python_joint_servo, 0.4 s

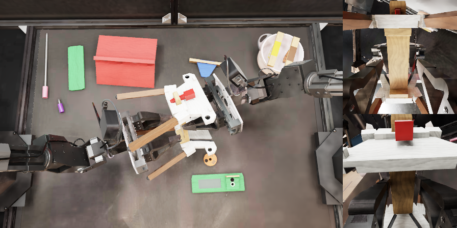R joints -36 20 41 120 73 -132, 111 -23 150, -33 94 -1, 86 30 -41, 36. L joints 4 21 50 -15 -70 -17, 92 5 126, 34 -94 -1, 86 31 -41, 51. Camera 4 -1 705, 20 1 -98, -1 -100 -1
right.servo_j([-0.634, 0.349, 0.717, 2.096, 1.270, -2.311])
right.gripper.move(0.036)
left.servo_j([0.069, 0.360, 0.880, -0.269, -1.223, -0.303])
left.gripper.move(0.051)

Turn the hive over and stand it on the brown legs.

right.gripper.move(0.000)
left.servo_j([0.056, 0.338, 0.921, -0.274, -1.238, -0.312])
left.gripper.move(0.052)
